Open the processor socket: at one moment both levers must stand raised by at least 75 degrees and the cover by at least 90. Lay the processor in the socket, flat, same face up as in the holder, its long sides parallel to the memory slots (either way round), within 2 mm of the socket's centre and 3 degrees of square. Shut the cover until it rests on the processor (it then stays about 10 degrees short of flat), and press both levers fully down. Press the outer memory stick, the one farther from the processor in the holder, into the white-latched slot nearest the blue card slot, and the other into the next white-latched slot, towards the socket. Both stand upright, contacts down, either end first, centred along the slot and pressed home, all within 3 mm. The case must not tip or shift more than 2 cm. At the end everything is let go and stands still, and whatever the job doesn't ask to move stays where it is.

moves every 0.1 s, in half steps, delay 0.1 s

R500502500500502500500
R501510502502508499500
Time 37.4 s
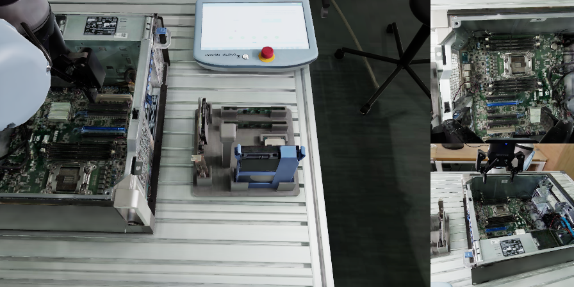C563 R438621333497600498400497508088

R504524505502518499500
R505538509504528499500
R507548510504536501500
R507556508506544500500
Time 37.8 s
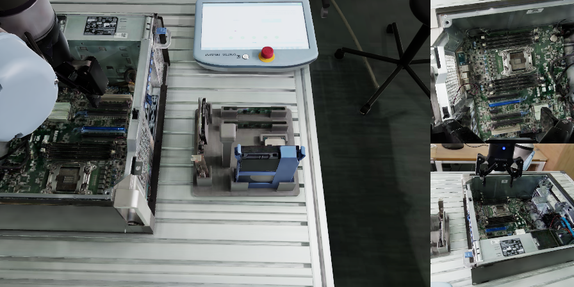C563 R438627335497600501403497523088

R507562508506550500500
R504568507506556500500
R502572506507558502500
R501574502507562504500
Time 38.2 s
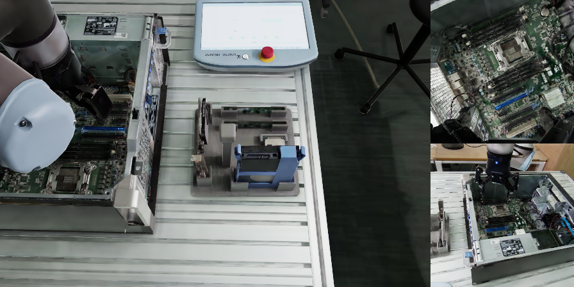C563 R439638336498600506415495553088

R498574501509562504500
R497572497510564505500
R494570493510562505500
R493564492509560508500
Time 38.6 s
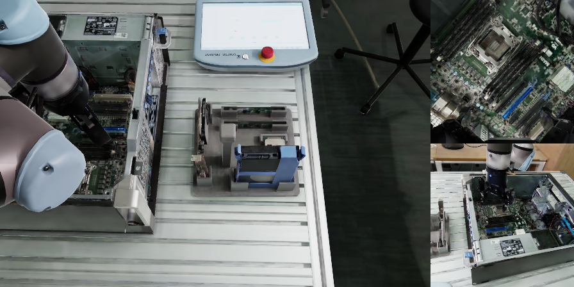C563 R439651336499599513442489581088

R491558490508558506500
R491552490508554506500
R488546489508548506500
R488538489506540507500
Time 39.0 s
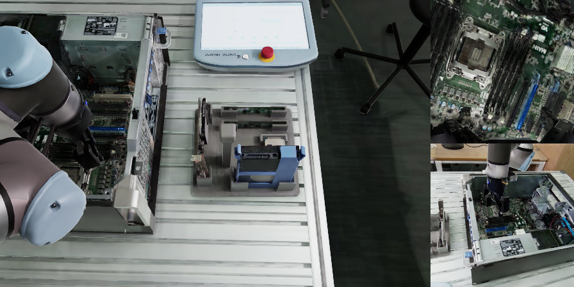C563 R437661334500598518473483595088

R491530490506534507500
R493522492504526505500
R496514495503516503500
R497506497501506502500
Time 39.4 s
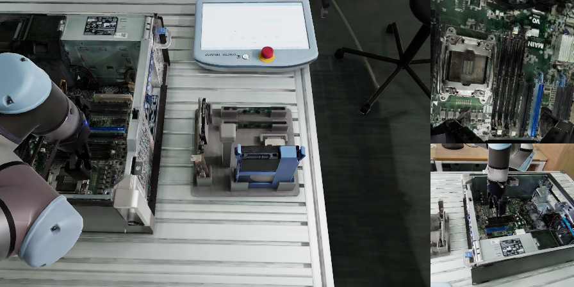C563 R436665333500598521491480597088

hold
hold
hold
hold
R502502499500500500488
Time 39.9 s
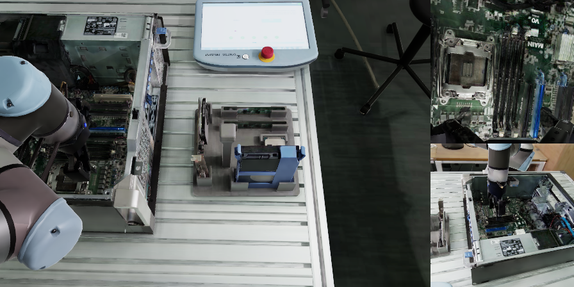C563 R435666333500598521491479597088

R502502499500500500488
R502504499500500500476
R501504498500500500487
R501504498500500500476
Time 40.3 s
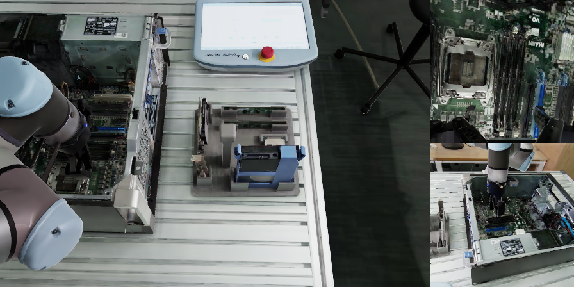C563 R436666332500598521491479597064

R501504498500500500488
R502502499500500500477
R502504499500502500488
R502504499500502500477
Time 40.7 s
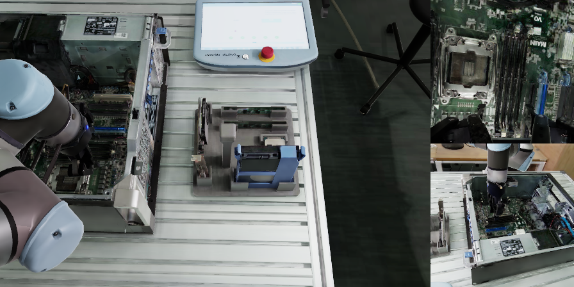C563 R436667332500598521491480597041

R503504497500502500487
R501502498500500500488
hold
hold
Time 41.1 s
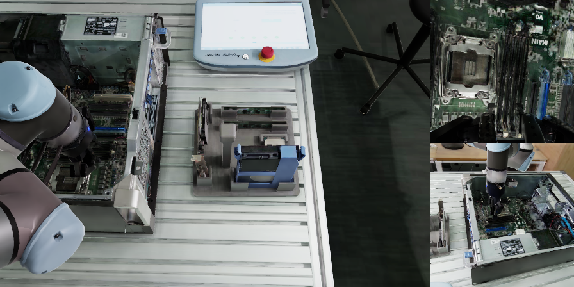C563 R436667332500598520492480598028

hold
R500502500
R500504500
R500506500
R500506500
R500506500
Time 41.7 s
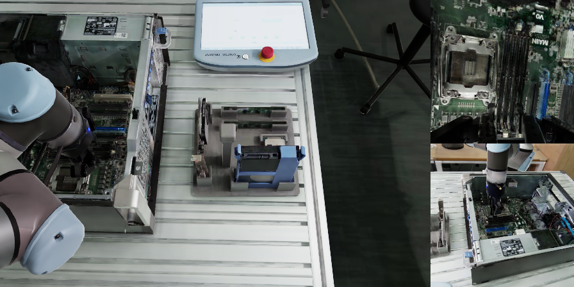C563 R436668332500598521492479598028

R500508500
R500508500
R500508500
R500506500
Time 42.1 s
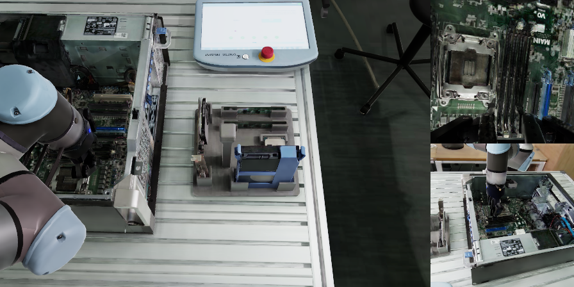C563 R436669332500598521492479598028

R500506500
R500506500
R500506500
R500506500
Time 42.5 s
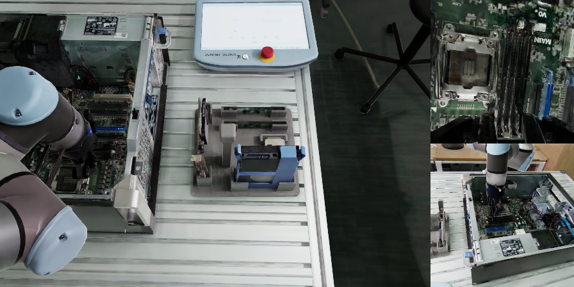C563 R436670332500598521492479598028

hold
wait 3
R499500502
hold
R499500504
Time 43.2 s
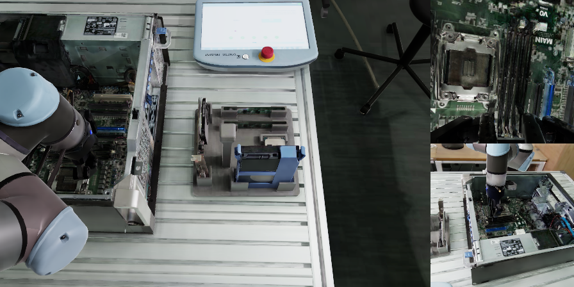C563 R436671332500598521492480598028

R502498506
R502498506
R502498506
hold
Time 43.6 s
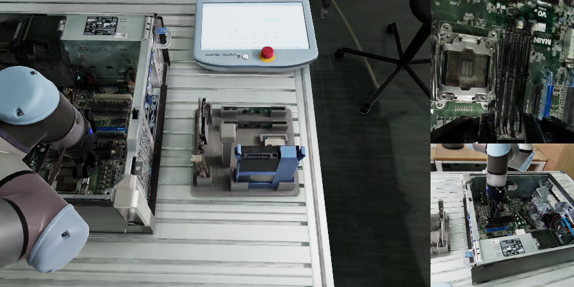C563 R436671333500598521492480598028

hold
R501498502
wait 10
R501494502
R501490504
R501482502
R501480502
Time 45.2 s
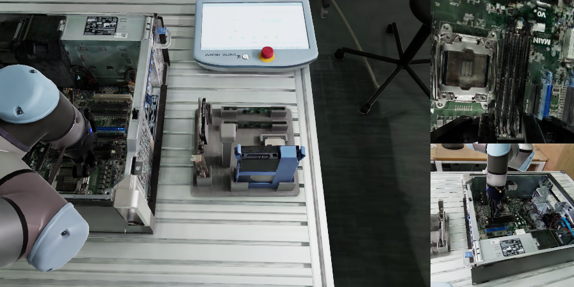C563 R436670333500598520492480598028

R501484502
R501492502
R501496502
R501496502
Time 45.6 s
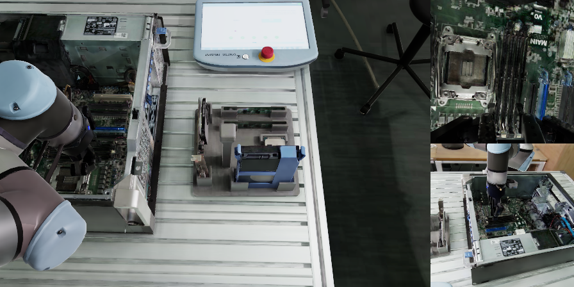C563 R436668333500598520492480598028

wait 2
R502500499501500498493
R501500498499500498493
R501502496500500500493
R500498500502500499492
R501500498502500501493
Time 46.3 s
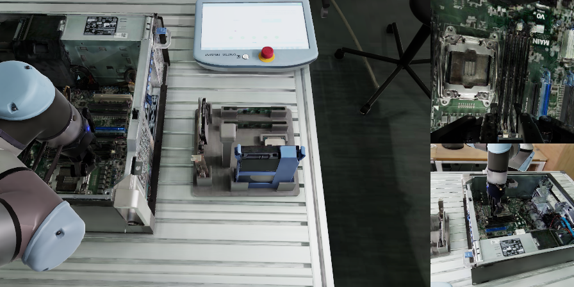C563 R436668332500598520492480598021

R501500496502500499493
hold
R500498500502500499492
R501500498500500500492
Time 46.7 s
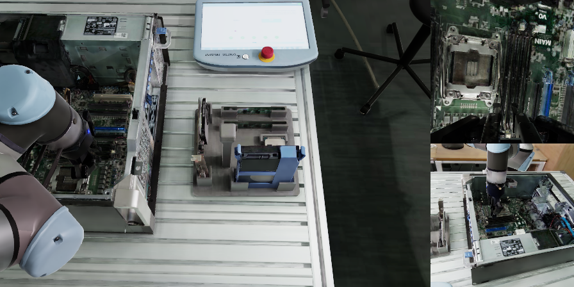C563 R436668331500598520492480598015

R501500496500500500493
hold
R500500500502498499493
R501500498502500499493
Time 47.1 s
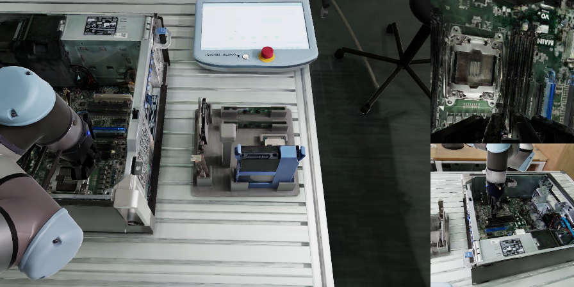C563 R436668330500598520492480598007

R501500496502500499493
hold
hold
hold
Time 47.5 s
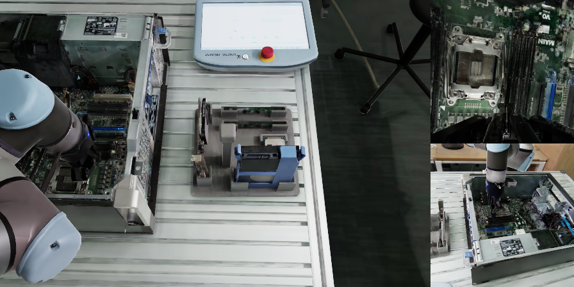C563 R436668330501598521492479598004

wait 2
R498490499498500501497
R495478497496502501497
R493468498494502500497
R493478498494502500497
R491480498494502500497
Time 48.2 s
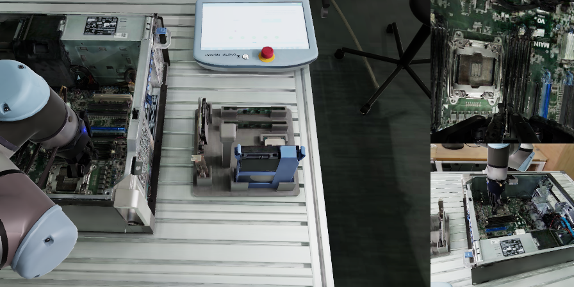C563 R435664330501598518493482598004

R489478499494504502497
R485470498494504500497
R489480499
R487480500496502499497
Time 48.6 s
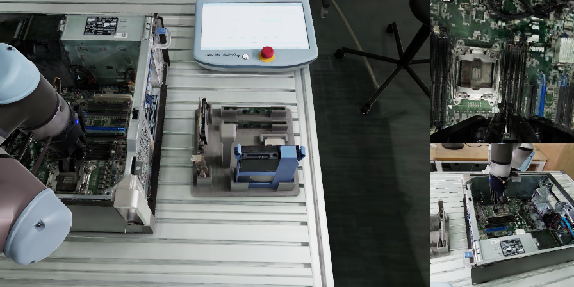C563 R433660330501599515495485599004

R484480501494502502497
R479474500492502502497
R483482499
R481484499496502501497
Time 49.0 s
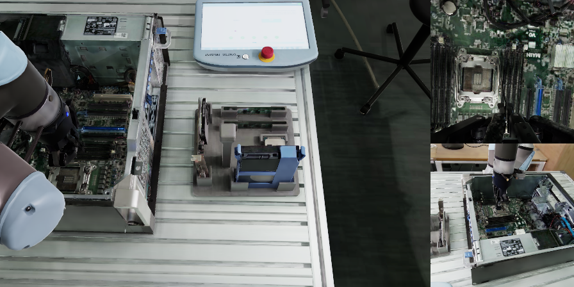C563 R431656330500599512496488599004

R479482500496502499497
R473478500494504500497
R481484499
R479488500496502501497
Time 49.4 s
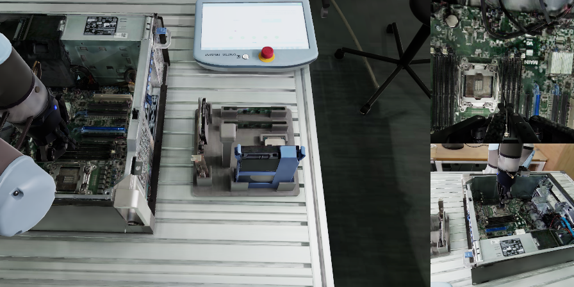C563 R427653330500600509498491600004

R479490500494502500497
R475486499494502500497
R477488500494502500497
R479492500
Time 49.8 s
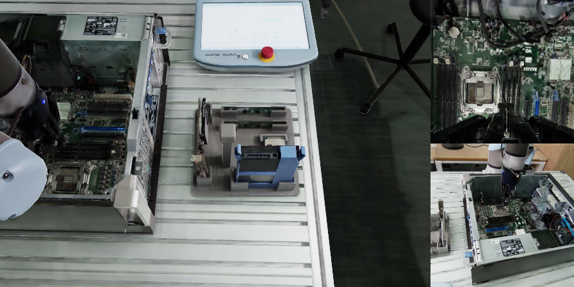C563 R423651330500600507499493600003

R481494499496502501497
R482494501
R481494499496502501497
R484496501
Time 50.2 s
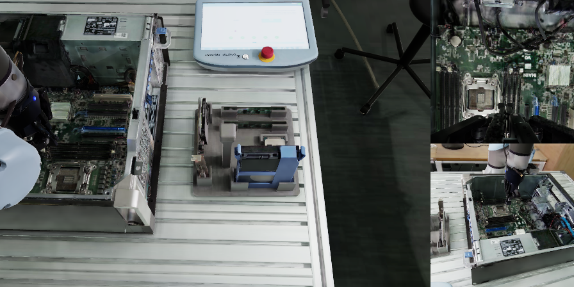C563 R420650330500600505500495600003

R485496500496502499497
R490498501
R487498500
R490498501
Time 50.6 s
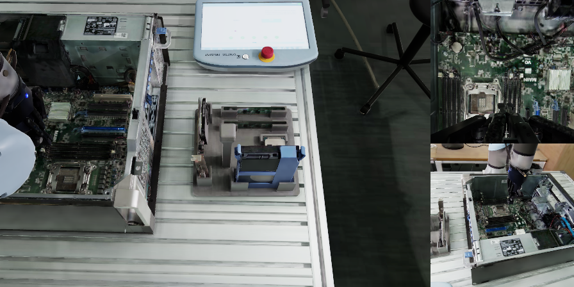C563 R418650330501600503501497600003

R488498501498500501498
R490498501
R492498500
R492500500498502501498
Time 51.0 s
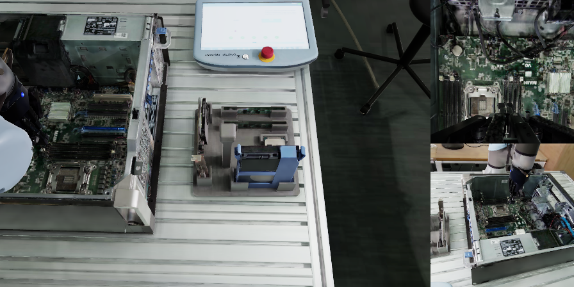C563 R416649330500600502501498600002

R492500500
R492500500
R492500500
R492500500
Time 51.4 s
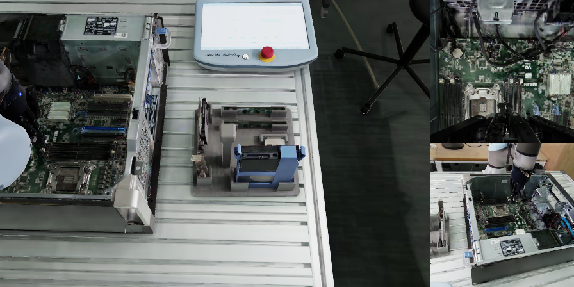C563 R415649330500600502502498600002

R492498500
R494498500498500501498
R494498500
R494500500
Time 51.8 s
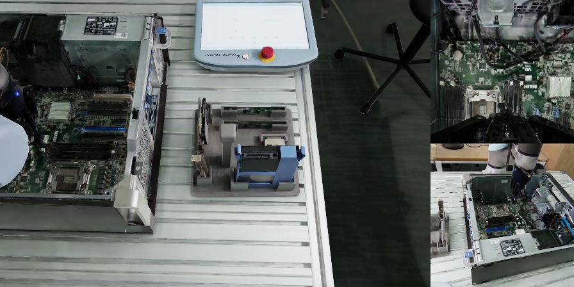C563 R414649330500600501502499600002

R494500500
R492500500498500501498
R494500500
R496500501
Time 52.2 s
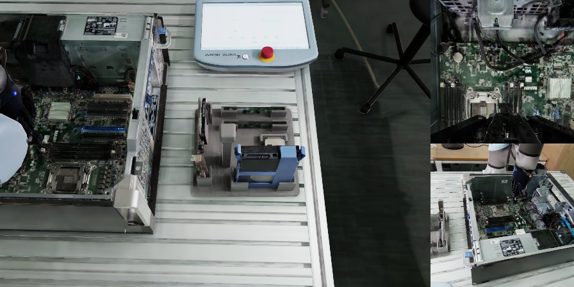C563 R413649330500600501502499600002

hold
hold
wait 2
R498500501500500500523
R500500500500500500523
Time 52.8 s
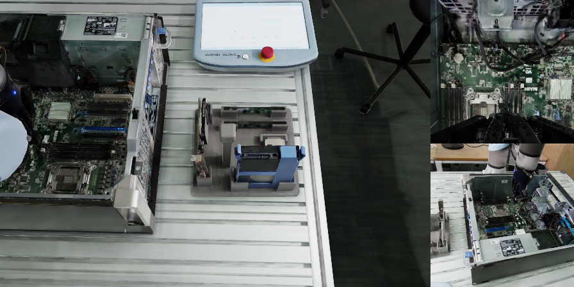C563 R413649330500600500502500600002

R500500500500500500523
R500500500498500501511
hold
hold
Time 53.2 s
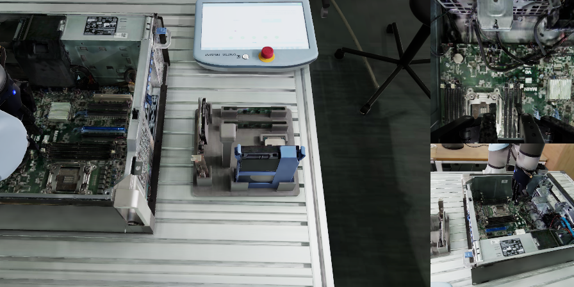C563 R413649330500600500502500600025

hold
hold
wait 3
R509494495500500500521
R519488492500500500521
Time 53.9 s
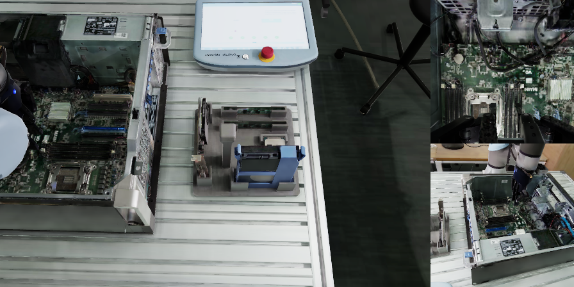C563 R413649330500600499502501600025

R521486494502500499521
R521486494502500499529
R523486493502500499521
R519488492500500500521
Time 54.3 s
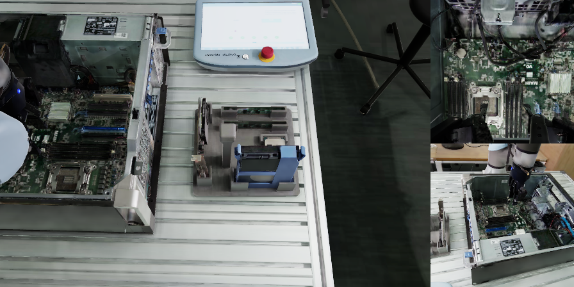C563 R417647328500600500502500600056

R519486494500500500531
R521484494500500500521
R521486494500500500521
R512494497500500500512
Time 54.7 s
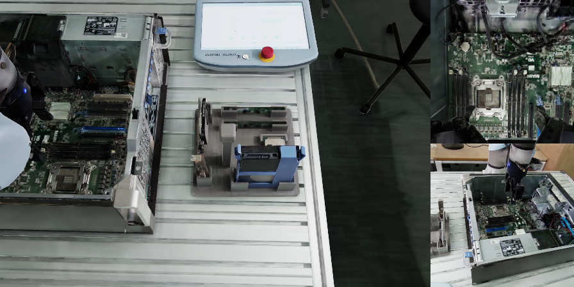C563 R421644327500600500502500600088

hold
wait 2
R506512500
R516544497504498499500
R528586488506494500500
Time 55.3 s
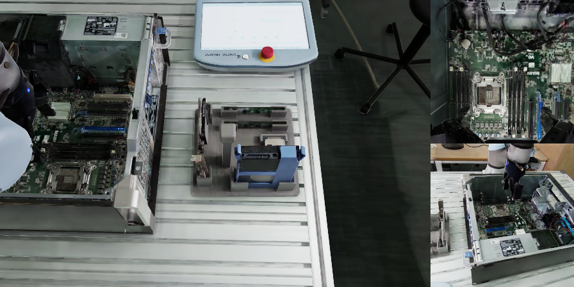C563 R422646327500600500502500600088

R533614478511492501500
R528618469511490501500
R520600467508492500500
R511566472504494499500
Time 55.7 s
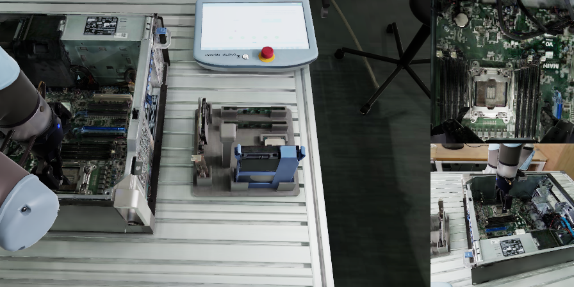C563 R427666323500600507496493600088

R504530486
R501508496
hold
hold
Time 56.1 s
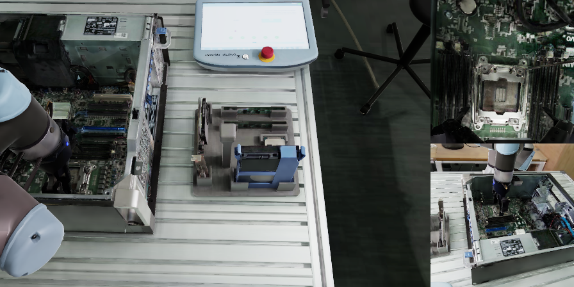C563 R428670321500600507495493600088

hold
R498504501
R498506501
R500508500
R499508498
R499508498
R498506499
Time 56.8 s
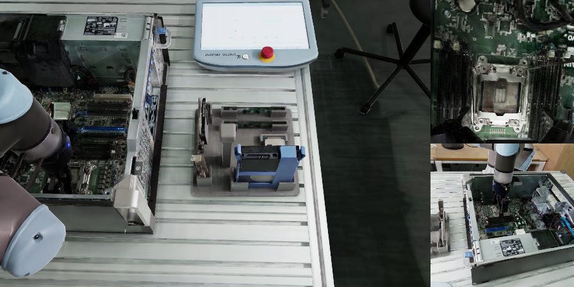C563 R428671321500600507495493600088

R498506499
R499506498
R500508500
R500506500
